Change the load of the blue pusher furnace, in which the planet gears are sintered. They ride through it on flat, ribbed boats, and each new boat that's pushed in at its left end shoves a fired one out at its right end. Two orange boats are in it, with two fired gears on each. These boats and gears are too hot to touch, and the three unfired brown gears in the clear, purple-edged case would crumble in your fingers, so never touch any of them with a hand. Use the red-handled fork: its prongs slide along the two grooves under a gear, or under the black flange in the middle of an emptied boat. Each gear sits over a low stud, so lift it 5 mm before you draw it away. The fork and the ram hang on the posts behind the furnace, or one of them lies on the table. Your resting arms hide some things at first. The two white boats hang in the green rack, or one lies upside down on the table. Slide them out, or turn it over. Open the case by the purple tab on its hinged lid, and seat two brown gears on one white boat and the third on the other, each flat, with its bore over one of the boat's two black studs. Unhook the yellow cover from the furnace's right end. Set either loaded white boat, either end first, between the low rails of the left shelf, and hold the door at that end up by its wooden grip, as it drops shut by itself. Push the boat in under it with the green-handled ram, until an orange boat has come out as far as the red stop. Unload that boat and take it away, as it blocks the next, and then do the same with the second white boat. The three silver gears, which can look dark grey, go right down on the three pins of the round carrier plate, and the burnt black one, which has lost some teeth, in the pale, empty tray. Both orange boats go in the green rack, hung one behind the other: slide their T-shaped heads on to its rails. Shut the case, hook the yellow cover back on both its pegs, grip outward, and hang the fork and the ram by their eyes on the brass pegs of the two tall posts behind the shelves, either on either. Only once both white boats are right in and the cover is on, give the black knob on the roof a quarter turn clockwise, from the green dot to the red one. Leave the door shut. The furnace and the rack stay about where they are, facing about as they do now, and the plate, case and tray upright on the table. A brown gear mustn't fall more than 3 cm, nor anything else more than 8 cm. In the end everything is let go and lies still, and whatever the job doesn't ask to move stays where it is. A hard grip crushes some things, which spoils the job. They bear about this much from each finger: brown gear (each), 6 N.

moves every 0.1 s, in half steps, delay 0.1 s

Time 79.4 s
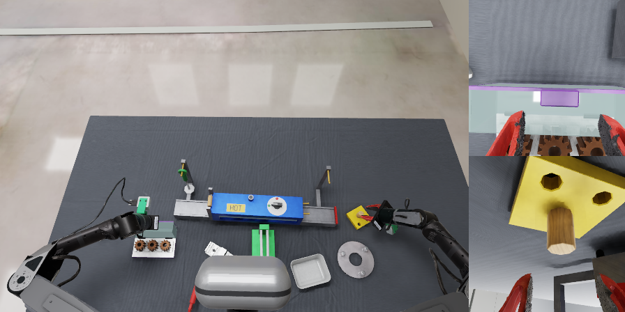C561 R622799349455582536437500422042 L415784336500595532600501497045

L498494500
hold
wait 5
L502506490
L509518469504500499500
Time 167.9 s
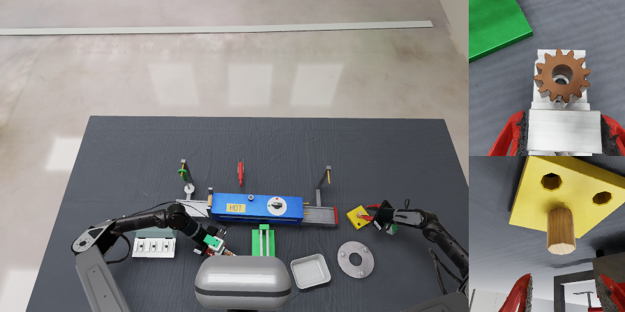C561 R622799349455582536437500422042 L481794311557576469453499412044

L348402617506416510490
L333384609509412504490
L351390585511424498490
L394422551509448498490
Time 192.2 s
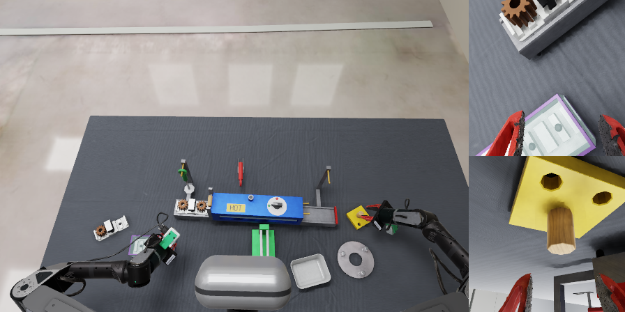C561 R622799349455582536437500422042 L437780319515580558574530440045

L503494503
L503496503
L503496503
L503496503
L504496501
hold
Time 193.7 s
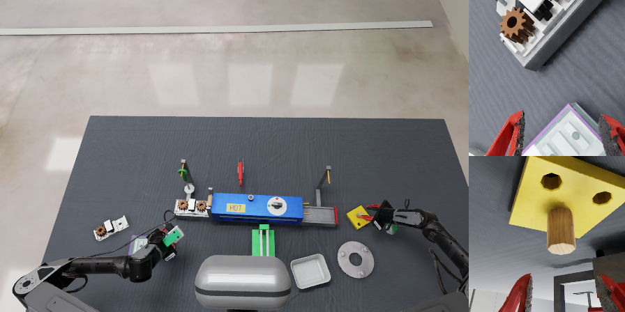C561 R622799349455582536437500422042 L438779323515580558557541429045

L501502533504524519500
L499500533505524522500
L502498535505526524500
L502498537505528524500
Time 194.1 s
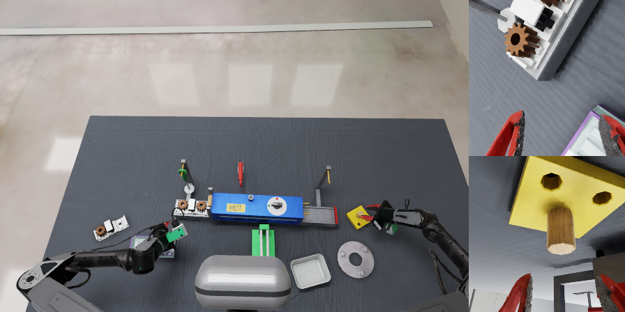C561 R622799349455582536437500422042 L438780328513580558538550422045

L503496540505530524500
L501496539504530526500
L505494542506532528500
L504494544506534528500
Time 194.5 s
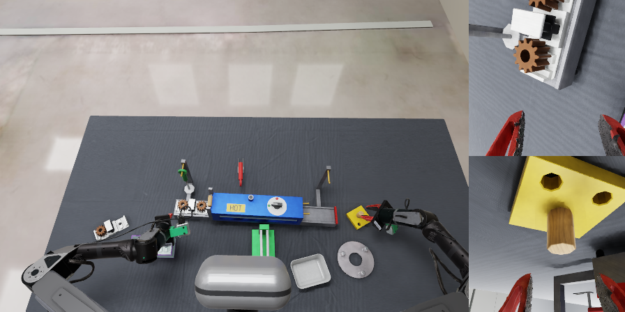C561 R622799349455582536437500422042 L438780335511581558509557418045

L507494543504534528500
L504492544504532528500
L508488545506534528500
L508488545506536528500
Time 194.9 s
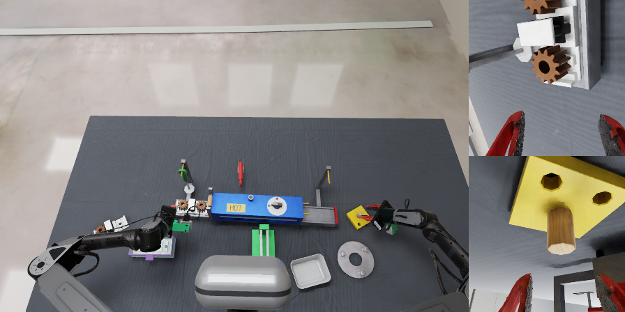C561 R622799349455582536437500422042 L439778344508581558470557423045

L509488543504536528500
L509488543504534528500
L509484543504534528500
L509484541504534528500
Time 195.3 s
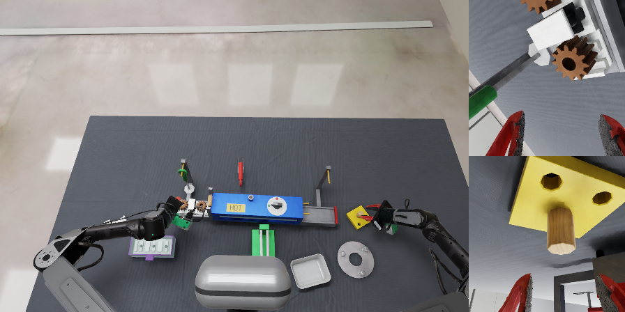C561 R622799349455582536437500422042 L440777351507582557443550435045

L509482541504534526500
L511484540502534525500
L509484539503532523500
L510482537503530523500
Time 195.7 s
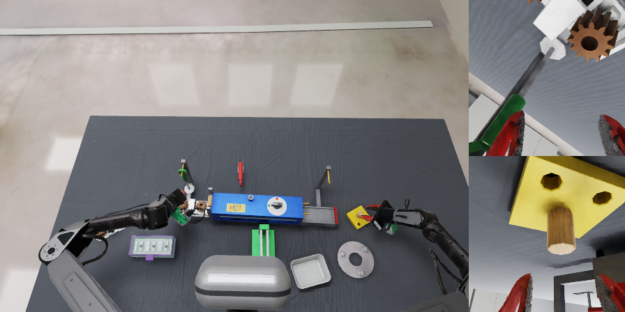C561 R622799349455582536437500422042 L442774359506582557419537455045

L509482533503530523500
L511482533503528521500
L509482531501526521500
L510484529502526519500
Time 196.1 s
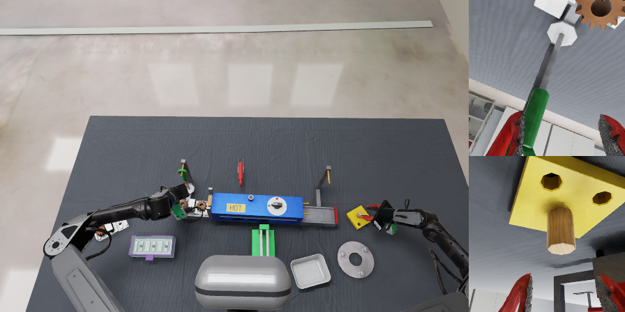C561 R622799349455582536437500422042 L444771365505582557406523475045

L510482527502524517500
L507486524502522517500
L507484522503520515500
L508488520501516513500
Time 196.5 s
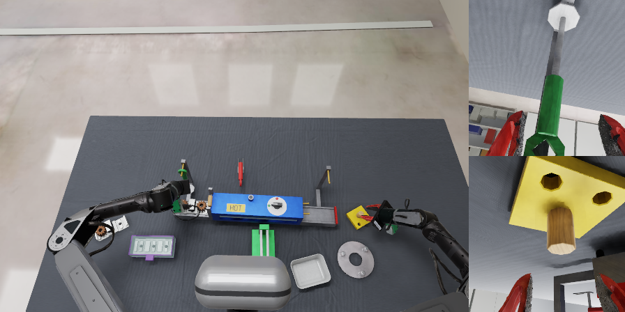C561 R622799349455582536437500422042 L445768369504582557401510493045

L506488518502514511500
L505490513500512510500
L504492511500510508500
L502494511501506506500
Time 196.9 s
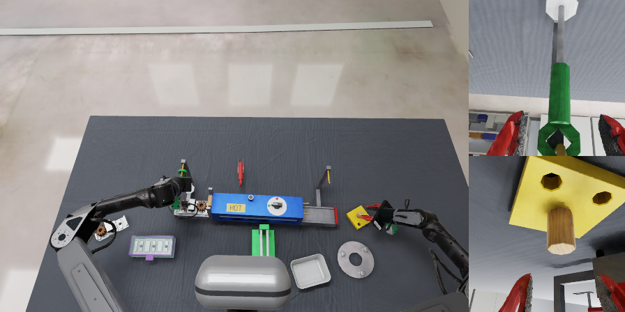C561 R622799349455582536437500422042 L447766372504582557400502504045

L499496506
L497498503
hold
hold
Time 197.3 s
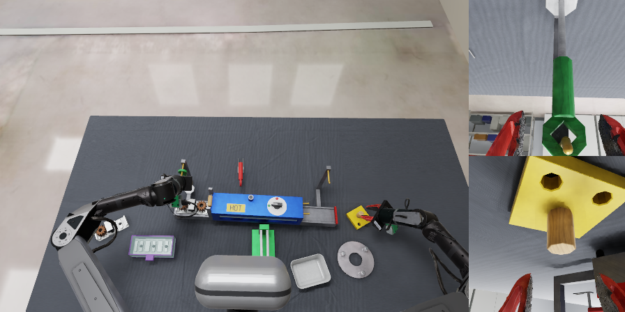C561 R622799349455582536437500422042 L447765373504582557400500506045

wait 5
L501512506498500500486
L502522511496500501486
L503520507498500500493
L505524505496500499500
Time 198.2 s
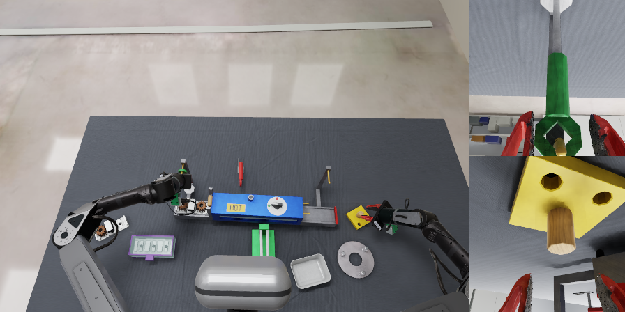C561 R622799349455582536437500422042 L446767375503582557400500506032

L502526509
L503528513
L503530513
L504530511
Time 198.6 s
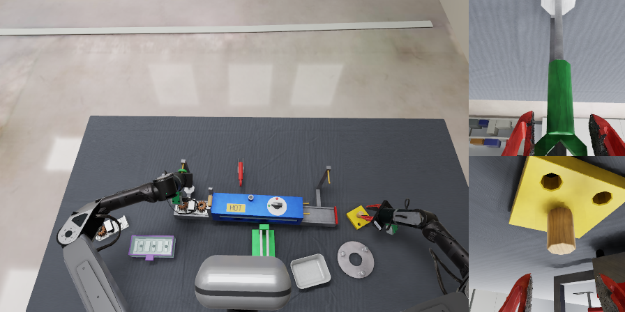C561 R622799349455582536437500422042 L446770377503583556400500505032

L504530511
L504522507
L501516502
L502512500
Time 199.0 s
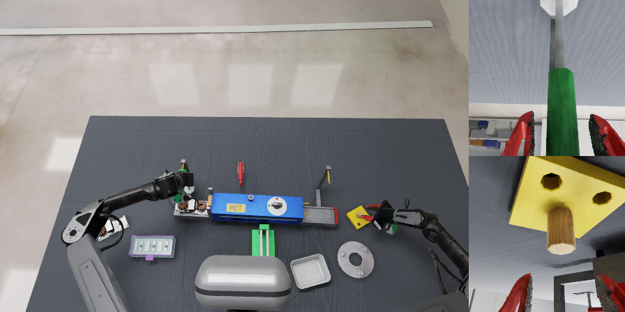C561 R622799349455582536437500422042 L447774380503583556400500505032

L502512500
L502510499
L502508499
L502508499500502500467
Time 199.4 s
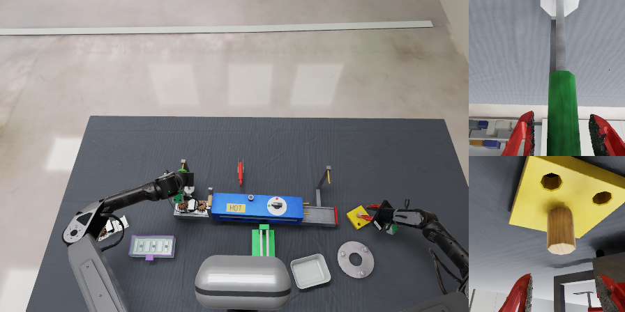C561 R622799349455582536437500422042 L447774380503583556400500505032

L502506499500502500467
L500508498500500500483
L499506498498500500483
L501506496498500500483
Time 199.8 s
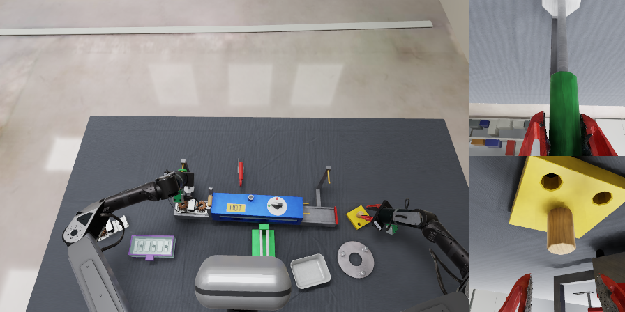C561 R622799349455582536437500422042 L447774380503583556400499506018

L499496498
L497488497
L496490491
L497492487504498501490
L495490487
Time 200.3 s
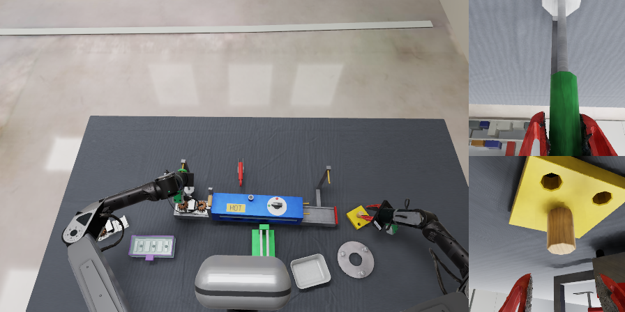C561 R622799349455582536437500422042 L447774379503583556400500505018

L497490485504500501490
L494486488506500499490
L494484490506500499490
L494484492
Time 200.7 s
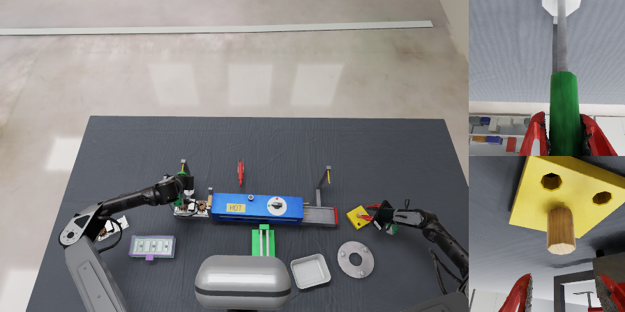C561 R622799349455582536437500422042 L447773376503582558400500506018

L494482492506500501490
L496482491
L494484488
L494484490
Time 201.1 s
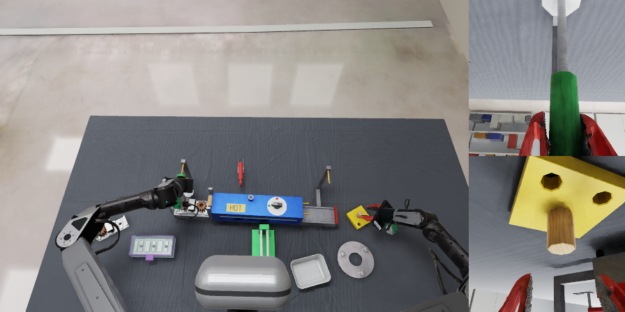C561 R622799349455582536437500422042 L447772374504581559400500506018

L494482490504498501490
L494480488
L496478489
L496478493
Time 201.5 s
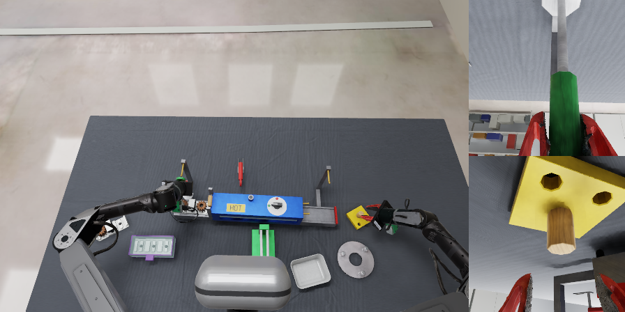C561 R622799349455582536437500422042 L446771370503581559400500506018

L496470499
L496462501
L498460501
L497458503
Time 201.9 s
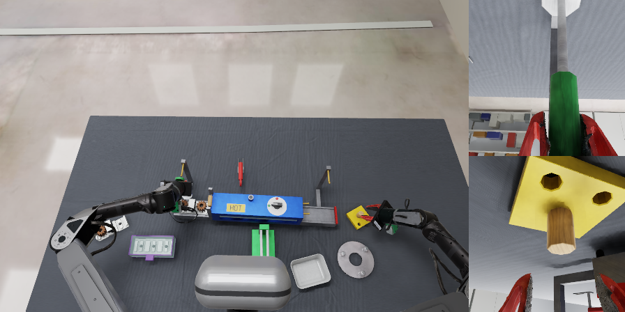C561 R622799349455582536437500422042 L446768369503580559400500506018

L497456505
L497458505
L497468505
L497480503
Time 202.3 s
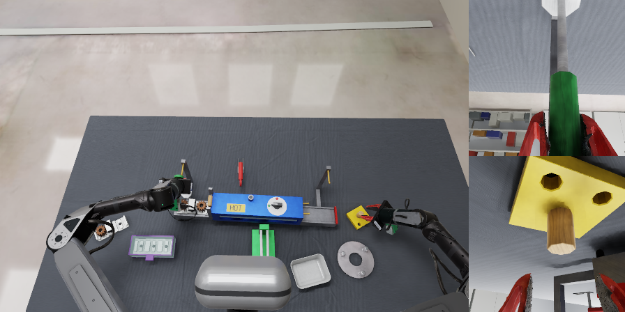C561 R622799349455582536437500422042 L446763369503580559400500505018

L497486503
L497488503
L497490503
L500494502
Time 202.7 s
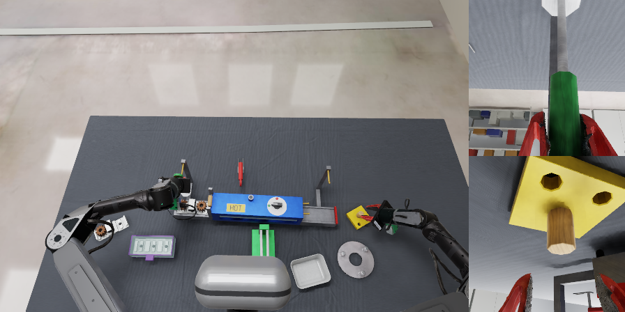C561 R622799349455582536437500422042 L446761370503580560400500505018

hold
hold
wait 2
L496490493499500498490
L485462474494496488490
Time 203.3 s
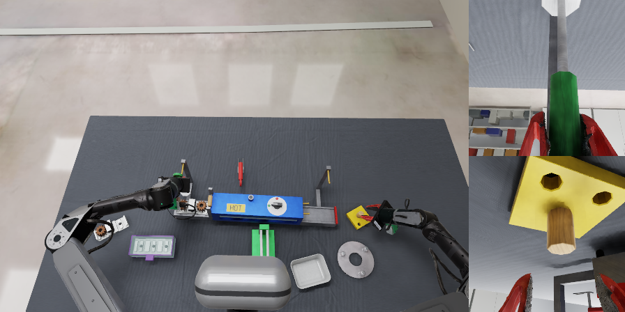C561 R622799349455582536437500422042 L446761370503580560400500505018

L472428452492490480490
L463402438491486475490
L463398428492486473490
L468410435495486476490
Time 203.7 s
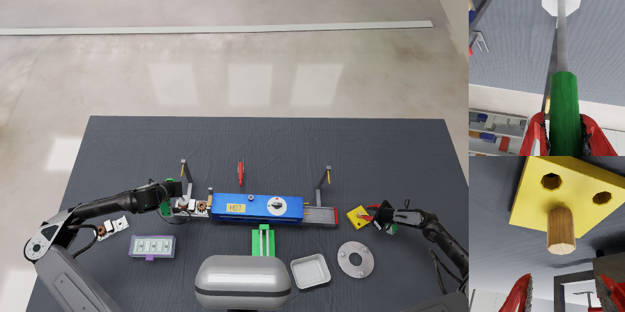C561 R622799349455582536437500422042 L442747356512585552401516498018

L477440456497490485490
L488470483499496494490
L497490497
hold
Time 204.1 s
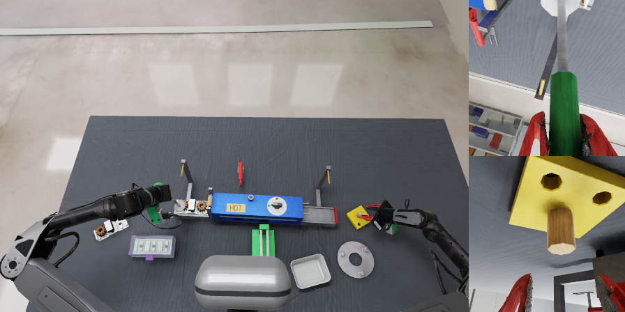C561 R622799349455582536437500422042 L439739350515585551403521493018

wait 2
L501504502
L496514501493500496490
L490532498483496494490
L482546498473494492490
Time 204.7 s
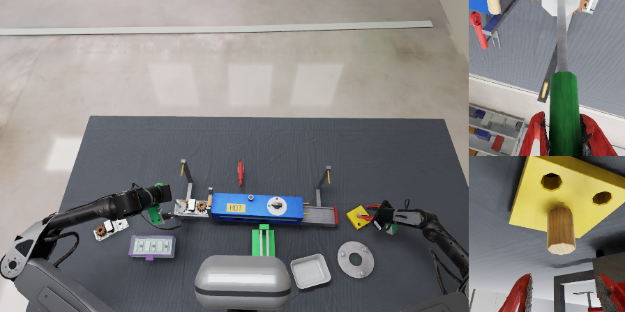C561 R622799349455582536437500422042 L439740349517586549403523493018

L478560497465494490490
L477568495460490485490
L478572491455488479490
L478574489452488475490
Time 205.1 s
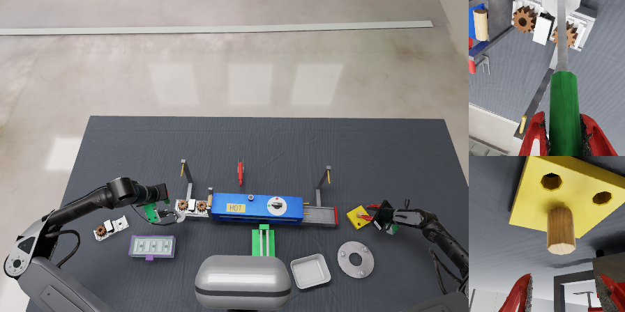C561 R622799349455582536437500422042 L435752348525594524406529481018

L479572491453486471490
L479570491454482467490
L481566495457478463490
L479562503460476460490
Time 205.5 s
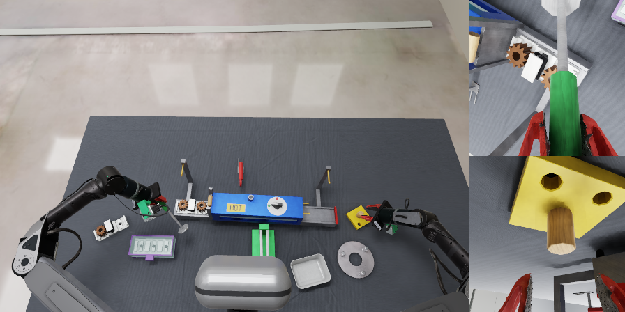C561 R622799349455582536437500422042 L431763346546589499418542461018

L473556510465472457490
L467554519471468458490
L459552525476464460490
L450550531482462463490
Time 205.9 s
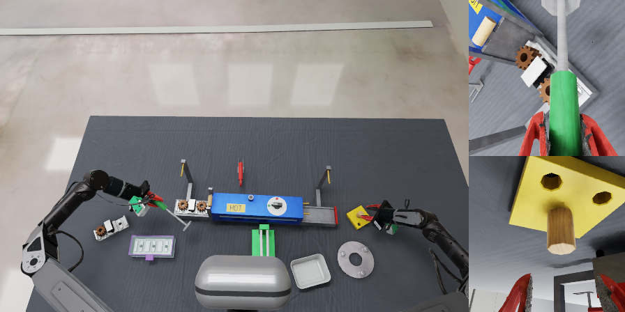C561 R622799349455582536437500422042 L425770351572569495443555438018

L441548534487462468490
L437544533490460473490
L436542530493462476490
L432540527496466481490
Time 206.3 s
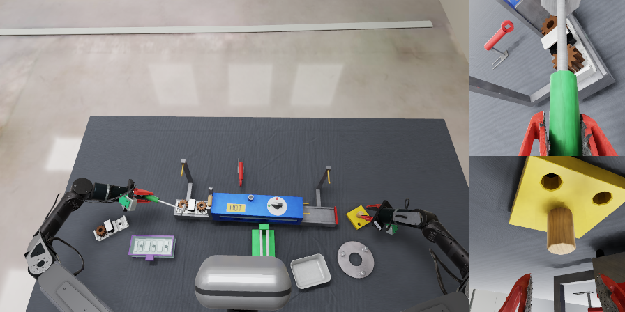C561 R622799349455582536437500422042 L416775358583554511470560426018

L433538522497468487490
L447532516498474491490
L459526509499482494490
L472520504499488496490
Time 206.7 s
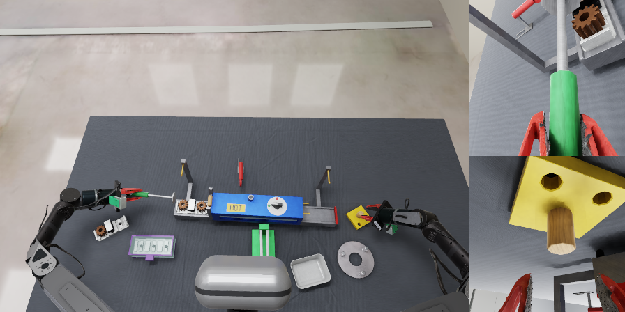C561 R622799349455582536437500422042 L404780363584546527491562422018

L488514499499494498490
L499508498
L500506498
L499506498
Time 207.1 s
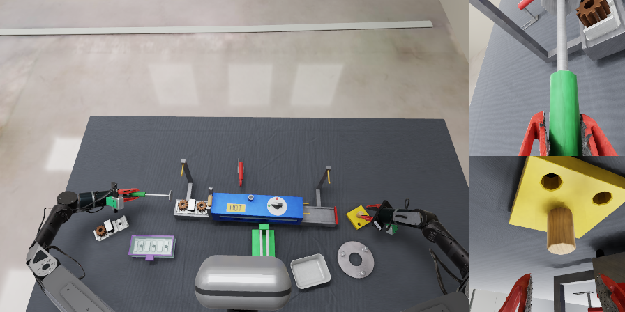C561 R622799349455582536437500422042 L401781363584545531495562422018

L499506498
L500506498
L500504498
hold
L496532493
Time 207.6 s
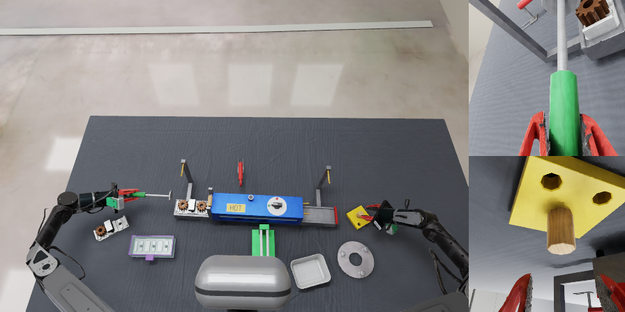C561 R622799349455582536437500422042 L401782363584545530495562422018

L489590477
L490612465
L500576471492502500490
L507528487494502499490
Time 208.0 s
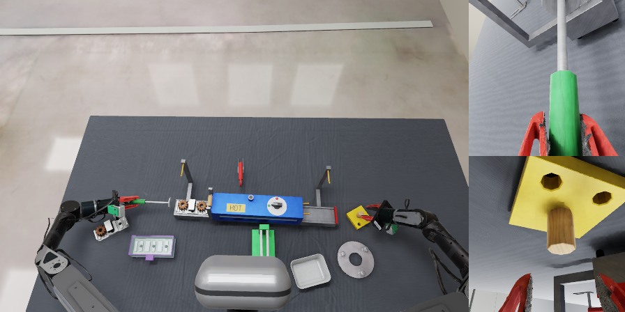C561 R622799349455582536437500422042 L399795359583545531495563422018

L504500501
hold
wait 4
R496490507501504504500
R482460527501514515500
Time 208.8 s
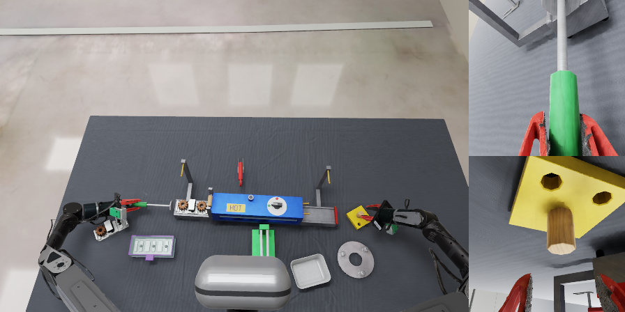C561 R622799349455582537436500423042 L399797359584545530495562421018

R466420552498524526500
R451384571500530537500
R442358575498532543500
R434346571495530548500
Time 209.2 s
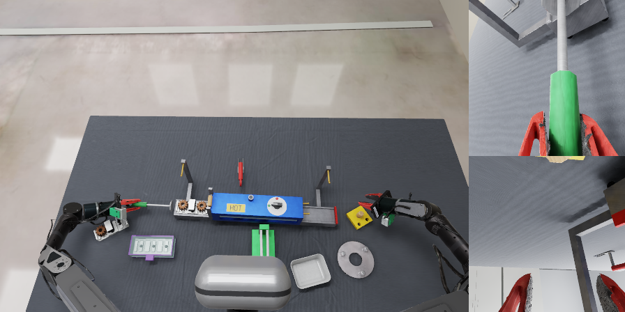C561 R616782359448572545424483438042 L399797358584545530495562421018

R437342559495526548500
R445356545494520542500
R456384529494512534500
R470428516497506520500
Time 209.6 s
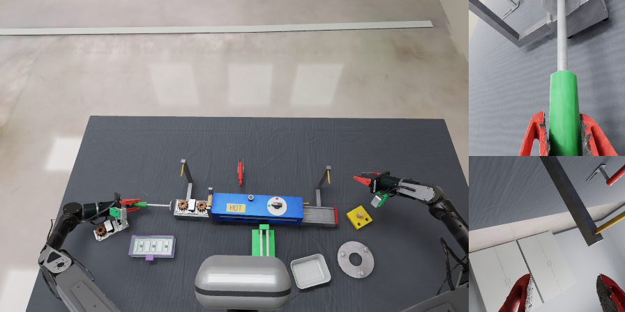C561 R605753370436556553423455454042 L399797359584545530495562421018

R486470507501502506500
R494492501
hold
hold
